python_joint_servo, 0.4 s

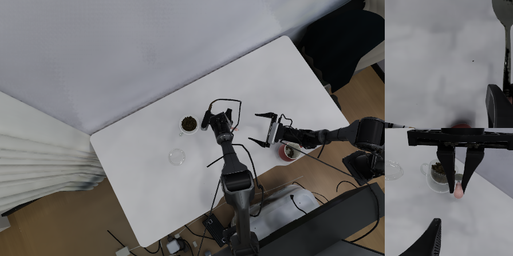R joints 40 123 -44 1 -53 -15, 362 10 206, 70 61 -37, 71 -67 22, 100. L joints -17 133 -99 -18 55 -48, 431 105 159, 0 -29 -96, 64 -73 22, 9. Camera 273 373 1335, 19 -11 -98, -49 -87 0
right.servo_j([0.699, 2.153, -0.773, 0.020, -0.924, -0.261])
right.gripper.move(0.100)
left.servo_j([-0.297, 2.324, -1.727, -0.312, 0.952, -0.841])
left.gripper.move(0.009)

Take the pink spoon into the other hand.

right.servo_j([0.722, 2.208, -0.792, 0.018, -0.993, -0.270])
left.servo_j([-0.324, 2.344, -1.764, -0.330, 0.987, -0.942])
left.gripper.move(0.000)
